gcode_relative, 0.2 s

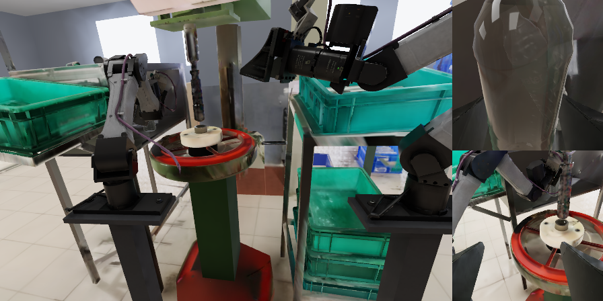R 164 0 275, 50 84 23, 87 -50 -6, 86. L 606 521 174, 81 53 25, 58 -71 -41, 68. Camera -404 -5 277, 93 15 -34, 13 -99 -7

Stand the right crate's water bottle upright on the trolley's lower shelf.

T1 G91 G1 X0.0 Y0.0 Z0.0 A0.0 B0.0 C0.0 S86.5
T2 G91 G1 X7.3 Y18.9 Z-10.0 A-1.9 B-1.6 C1.7 S49.6
